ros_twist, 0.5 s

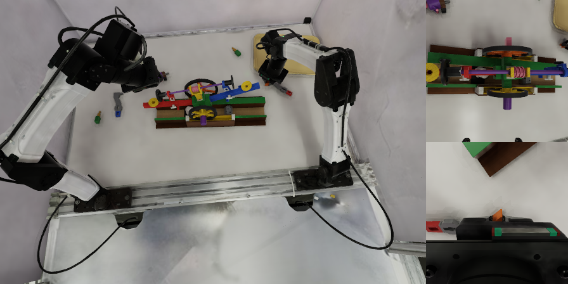R 429 -275 28, 9 0 -100, 62 78 6, 14. L 274 137 326, 42 -34 -84, -2 -93 36, 30. Camera -145 5 885, 36 -2 -93, -9 -100 -2

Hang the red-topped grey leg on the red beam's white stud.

right_twist: {linear: {x: -0.087, y: -0.011, z: 0.105}, angular: {x: -0.04, y: 0.01, z: 0.61}}
right_gripper: {position: 0.000}
left_twist: {linear: {x: 0.000, y: 0.000, z: 0.000}, angular: {x: 0.00, y: 0.00, z: 0.00}}
left_gripper: {position: 0.030}
